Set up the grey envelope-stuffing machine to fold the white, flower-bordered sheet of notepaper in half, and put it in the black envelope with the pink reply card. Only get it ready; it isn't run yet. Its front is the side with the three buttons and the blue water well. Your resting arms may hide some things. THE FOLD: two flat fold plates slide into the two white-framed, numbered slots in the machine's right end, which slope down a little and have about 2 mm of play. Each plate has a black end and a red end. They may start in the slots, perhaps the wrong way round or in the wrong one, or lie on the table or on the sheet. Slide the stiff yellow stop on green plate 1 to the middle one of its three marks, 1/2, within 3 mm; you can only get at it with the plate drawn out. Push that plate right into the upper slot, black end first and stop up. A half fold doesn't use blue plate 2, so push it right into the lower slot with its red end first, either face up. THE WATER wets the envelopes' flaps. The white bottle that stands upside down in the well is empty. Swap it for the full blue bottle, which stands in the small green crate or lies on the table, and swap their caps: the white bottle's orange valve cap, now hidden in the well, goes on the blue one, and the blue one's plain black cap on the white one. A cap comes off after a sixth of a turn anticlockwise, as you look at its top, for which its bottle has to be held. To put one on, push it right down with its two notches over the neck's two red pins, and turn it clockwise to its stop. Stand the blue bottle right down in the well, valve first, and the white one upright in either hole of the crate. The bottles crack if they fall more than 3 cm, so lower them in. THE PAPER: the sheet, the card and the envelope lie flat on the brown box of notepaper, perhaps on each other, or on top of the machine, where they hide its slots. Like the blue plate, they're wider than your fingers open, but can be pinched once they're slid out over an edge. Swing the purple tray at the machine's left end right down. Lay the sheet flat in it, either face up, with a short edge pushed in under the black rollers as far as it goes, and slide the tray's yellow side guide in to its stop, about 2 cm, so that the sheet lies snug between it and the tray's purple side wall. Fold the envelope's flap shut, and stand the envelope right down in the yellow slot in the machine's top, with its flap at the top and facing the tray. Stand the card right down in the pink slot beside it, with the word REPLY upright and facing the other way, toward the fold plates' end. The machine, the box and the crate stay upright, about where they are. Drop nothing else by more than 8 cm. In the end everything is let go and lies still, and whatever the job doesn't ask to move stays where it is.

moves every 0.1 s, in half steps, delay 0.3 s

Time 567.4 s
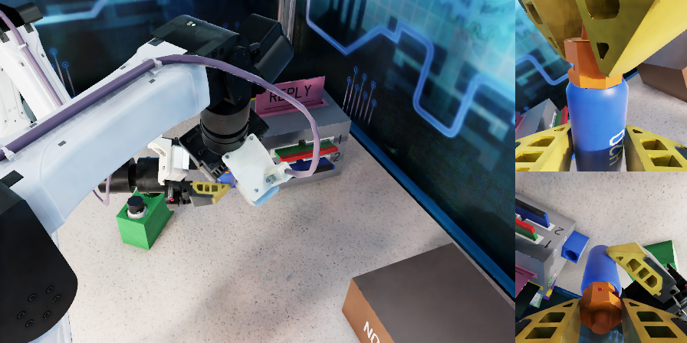C542 R491605371496589546427529438026 L493617377600498504504546411034

R500492490 L497516500504500505490
R500492490 L497514500504500505490
R500492490 L498514501
R500494493 L498516504
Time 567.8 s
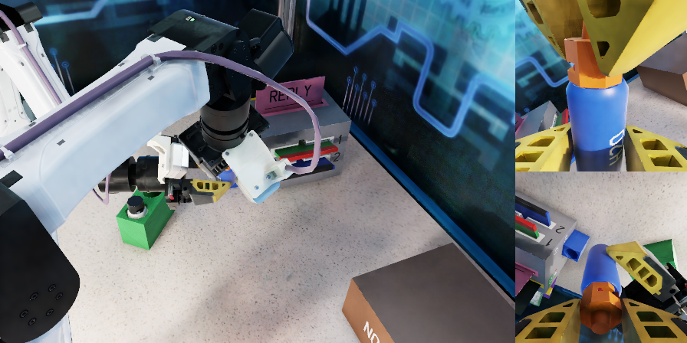C542 R491605371496589546427529438026 L493616377600498504504545411034

R499494496 L499514506
R499494498 L499514506
R499494498 L499514506
R499494498 L499514506
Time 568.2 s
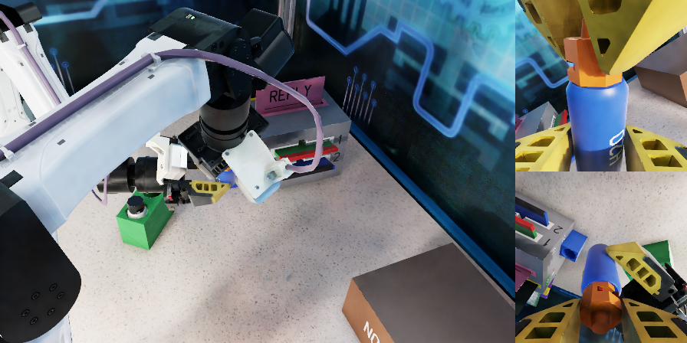C542 R491604371496589545428529436026 L493616377600498503503545411034

R497494500 L499514506
R498494501 L498514504
R498494501 L498514504
R498494501 L500514503
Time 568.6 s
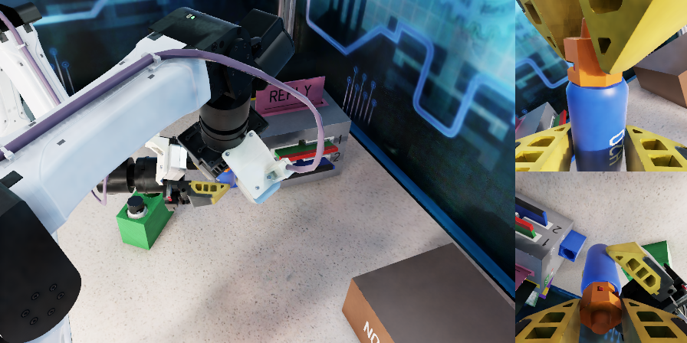C542 R490604370495589545429528436026 L493616376600498502503545411034

R500494500 L498514501
R500494500 L498514501
R498496501 L498512501
R498496501 L500512503
R500496500 L498512501
R501496502 L498512501
R501496502 L498512501
R500496503 L498512501
R500496503 L498512501
R500496500 L500512503
R500496500 L500512503
R500496500 L500510503
R500504503503500500490 L500510503
R501510504502500503490 L500510503
R501510504 L500510503502500503521
R501508504 L500508503501500502521
R501506504 L501504504501500502519
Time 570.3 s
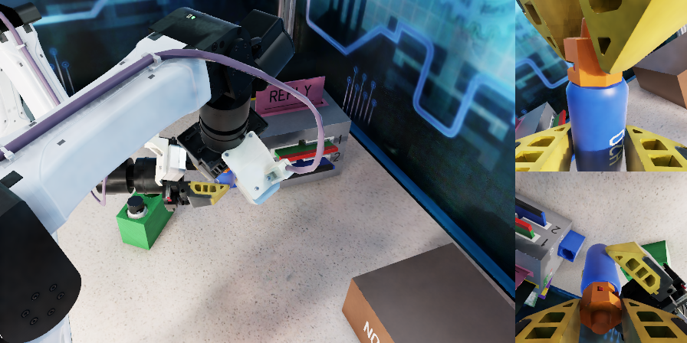C542 R490605370494590544428527436026 L492617376600498502503545411034

R508510501 L506472498493500490500
R510510500 L508452494489500485500
R512510499 L507452492489502485500
R512510499 L507452492489502485500
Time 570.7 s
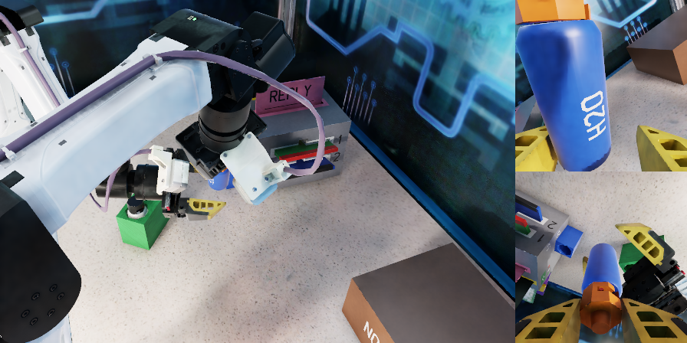C542 R489604371491588546428526435026 L491624377600506502499551414053

R509510498 L507456492489502485500
R508506497 L472460493491502487500
R506504495 L439470495493502490500
R519504509513486481490 L410480499495500494500
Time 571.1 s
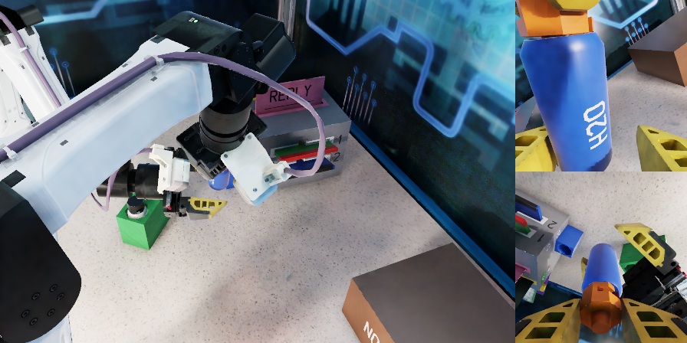C542 R489605371491588546428527436026 L492622377600505502500550413053

R531508522525472467490 L394486501496498495500
R542510534539456449490 L422484512475504496500
R550502548553444437490 L449484525456510498500
R548494552559438425490 L469482532431518501500
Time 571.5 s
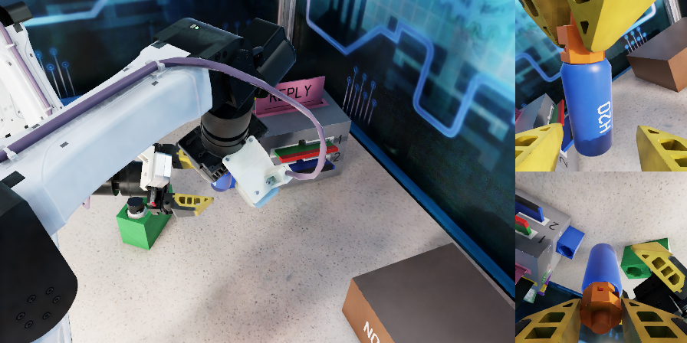C542 R490608371494587548432532434026 L482619375600501500499548412053

R545480554563434417490 L477486529416528504500
R537468550563434407490 L480490517408536510500
R530458545564434401490 L484498505407542516500
R521452532560438396490 L484506495408546523500
